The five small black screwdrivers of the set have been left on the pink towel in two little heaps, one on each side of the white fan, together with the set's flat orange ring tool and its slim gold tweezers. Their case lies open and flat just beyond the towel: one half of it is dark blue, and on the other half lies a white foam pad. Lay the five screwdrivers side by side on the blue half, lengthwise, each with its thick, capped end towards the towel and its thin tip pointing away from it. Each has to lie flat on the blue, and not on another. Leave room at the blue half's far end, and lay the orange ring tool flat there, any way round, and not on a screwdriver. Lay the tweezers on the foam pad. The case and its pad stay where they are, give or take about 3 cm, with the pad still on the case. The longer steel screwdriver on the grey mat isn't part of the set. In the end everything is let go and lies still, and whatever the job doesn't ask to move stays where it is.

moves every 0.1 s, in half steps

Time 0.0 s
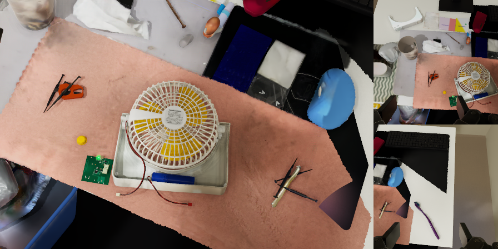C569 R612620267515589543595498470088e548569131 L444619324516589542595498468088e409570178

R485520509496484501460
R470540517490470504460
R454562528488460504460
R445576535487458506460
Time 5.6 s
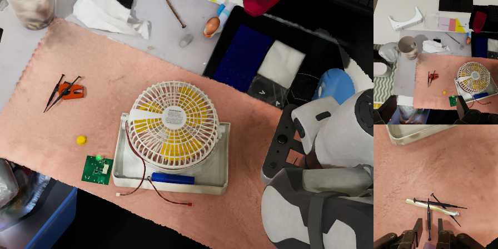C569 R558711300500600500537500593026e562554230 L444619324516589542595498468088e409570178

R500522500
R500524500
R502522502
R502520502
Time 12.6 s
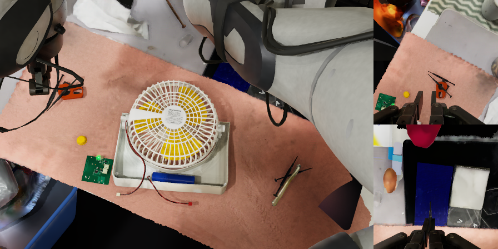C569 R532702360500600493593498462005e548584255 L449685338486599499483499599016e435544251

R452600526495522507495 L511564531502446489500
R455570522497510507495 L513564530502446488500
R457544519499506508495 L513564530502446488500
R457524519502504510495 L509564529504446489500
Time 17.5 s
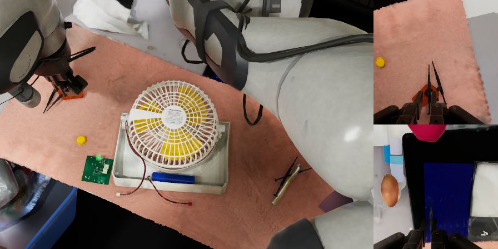C569 R526712363496600491590499456010e546594260 L451709345500600500420500560016e428553277

L498522502e525510514
L503524504
L509524503
L507526503
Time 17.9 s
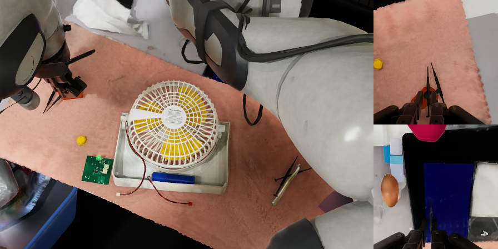C569 R526712363496600491590499456010e546594260 L451710345500600500420500560016e431553277

L503530504
L501532504e527518526
L503534506e533520527
L505534505
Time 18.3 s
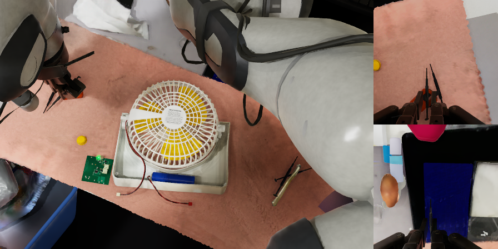C569 R526712363496600491590499456010e546595260 L450711345501600500420500560016e433553278

L507534505
L505534505
L499534506
L499534508e529522528
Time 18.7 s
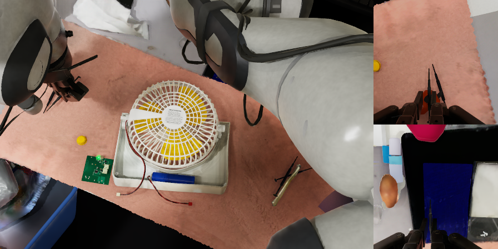C569 R526712363496600491590499456010e546595260 L451713344501600500420500560016e435554279

L499530508e528520524
L501526508
R500500500 L500500500500500500500
hold
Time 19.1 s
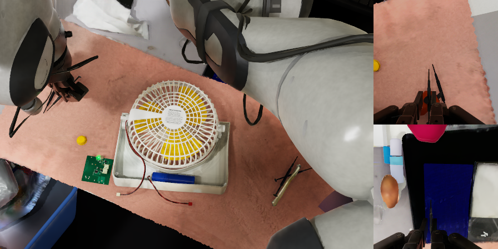C569 R526712363496600491590499456010e546595260 L451713344501600501420501559016e437554279

hold
hold
hold
hold
R500494500 L498502498500500500484
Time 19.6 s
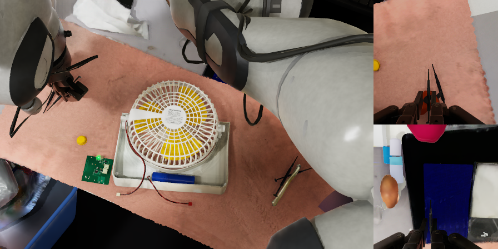C569 R526712363496600491590499456010e546595260 L451713344501600501420501559016e437554279

R500488500 L500502498500500500484
R500482500 L500500500500500500485
R500480498
R501482496
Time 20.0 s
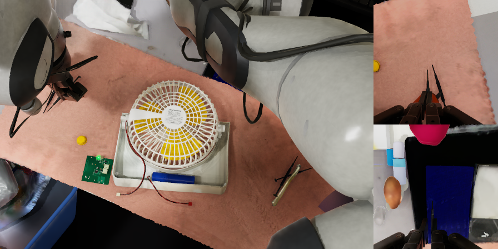C569 R526711364496600492590500456010e546595260 L451713344501600501420501559004e437554278

R501484492 Le514500498
R502486489 Le514500498
R502486489
R502486489 L506500499
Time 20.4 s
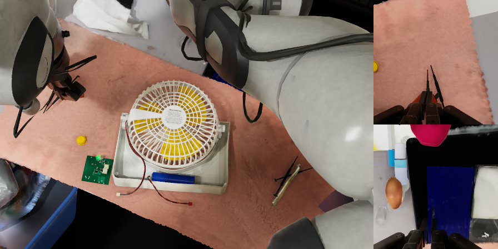C569 R526711364496600492590500456010e546595260 L450713344501600501420501560004e438554278

R502486489 L504500499
R502486489
R502488489
R503490491
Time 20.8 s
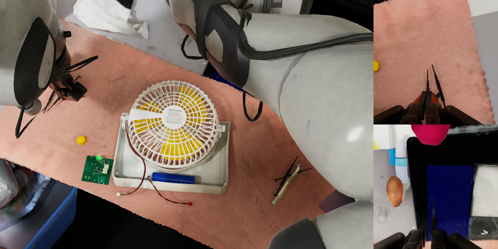C569 R526710364496600492590500456010e546594260 L451713344501600501419501559004e438554278

R505494493
R505498493
R505502493
R503504493
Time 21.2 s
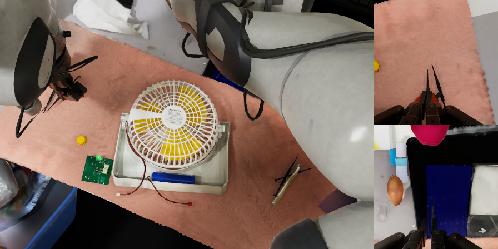C569 R526709364496600491590500456010e546594260 L451713344501600501419501559004e438554278

R503504493
hold
hold
hold
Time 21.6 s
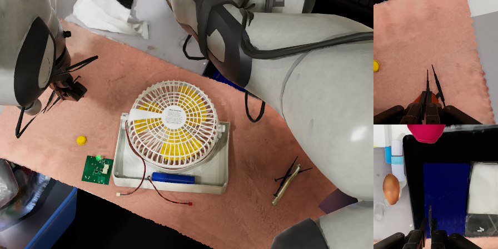C569 R527709363496599490590499456010e546593260 L451713344501600501420501559004e438554278

R496498503
R496500503
R497502505
R498502502
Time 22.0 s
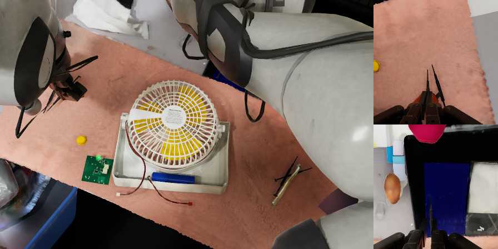C569 R526709363496599491590499456010e546593259 L451713344501600501420501559004e438554278

hold
hold
hold
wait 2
R500472500502502500506 L500490500
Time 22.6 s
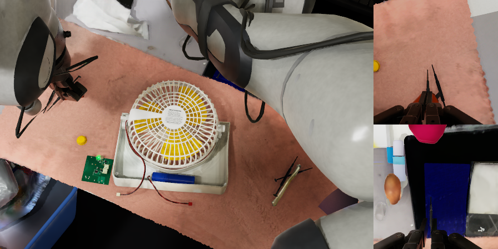C569 R526709363496600491590500456010e546592259 L451713344501600501420501559004e438554278

R502444498502502498506 L500478500
R510432472504504497505 L502464502500512500496
R519428442 L504454501500522500496
R529436418 L503448504500532500496
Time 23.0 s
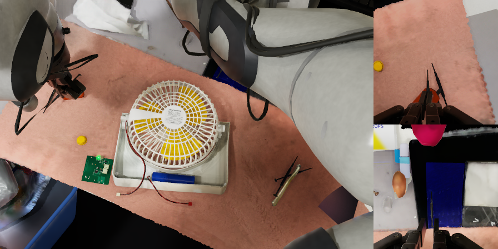C569 R527701361497600493589500455016e547586256 L451710344502600500423502564004e438553275

R536456401502504498500 L505448505502534502496
R541474392 L505452507502536502496
R545488389 L505456507503536504496
R536494413502504498500 L503468506501528504496
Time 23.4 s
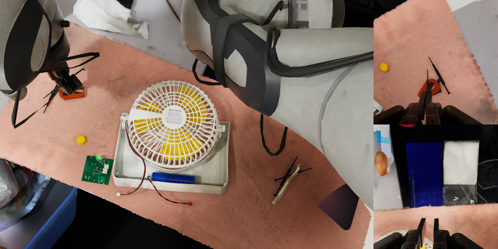C569 R531698347497600494588500453016e548572247 L453703345503600500435502576004e436550270

R537494417 L510472511501528504496
R537492417 L517476515500530502496
R540490412504502497500 L524476520500534502496
R533488430 L518480521500528502496
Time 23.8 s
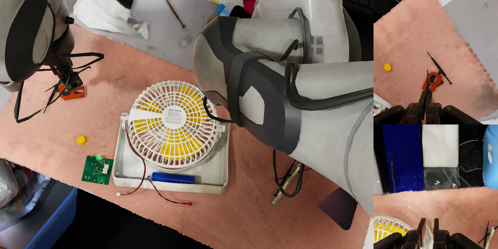C569 R535698335498600494588499453016e550564240 L455700346503600500446502584004e436549268

R533486428 L520484523503528504496
R534484425504504499500 L521488527503530504496
R539486419504504499500 L525490528503534504496
R534486434504504499500 L518494525501528504496
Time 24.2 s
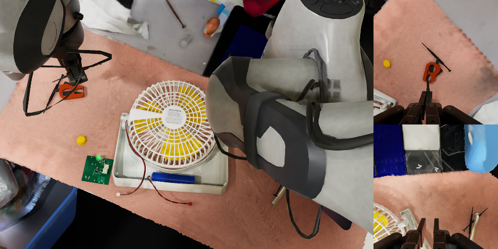C569 R539698323498600495588499452016e553558233 L459698348504600500459501591004e436549268

R533486432504504499500 L519498527501528504496
R533484430504506499500 L521504531501530504496
R538486423506506497500 L526508534501534504496
R530484438504506499500 L519512531501526504496
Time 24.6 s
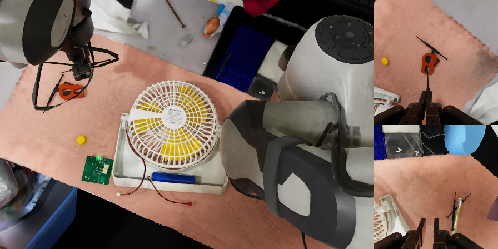C569 R543699312499600496588499452016e556553227 L463696350504600500472501596004e437549269

R529502443504506499500 L522514533501528504496
R528520447506506499500 L524516535499532504496
R530538448506506499500 L529516538499536504496
R525558466506506497500 L537514542501542504496
